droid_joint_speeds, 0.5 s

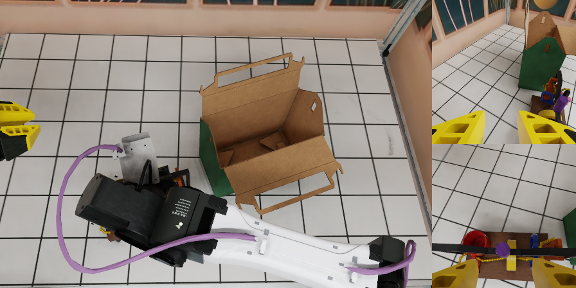R joints 74 104 102 -54 33 44, 229 93 251, 66 26 -71, 32 -94 -5, 40. L joints 24 82 78 -69 71 70, 310 271 306, 47 -83 -30, -86 -50 4, 26. Camera 1 -4 859, 44 -5 -90, -3 -100 5

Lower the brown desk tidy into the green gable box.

[0.04, 0.05, -0.05, 0.05, 0.01, 0.07, 0.57, 0.00, 0.00, 0.00, 0.02, 0.00, -0.02, 0.73]
